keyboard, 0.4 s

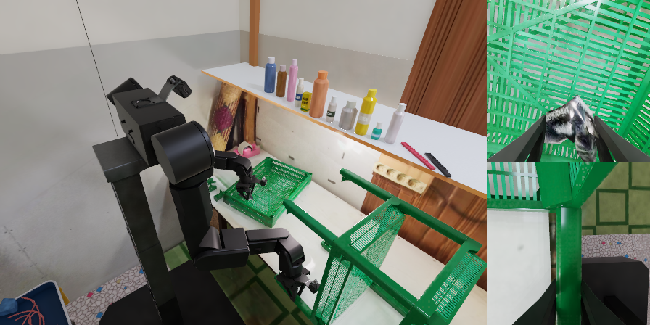R 178 883 468, 12 92 -38, -80 -14 -58, 22. L 25 844 950, 16 98 -8, -38 -1 -92, 50. Camera 900, 0 56 83, 100 0 0

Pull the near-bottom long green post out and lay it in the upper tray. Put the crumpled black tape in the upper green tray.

R> x4 L> x3
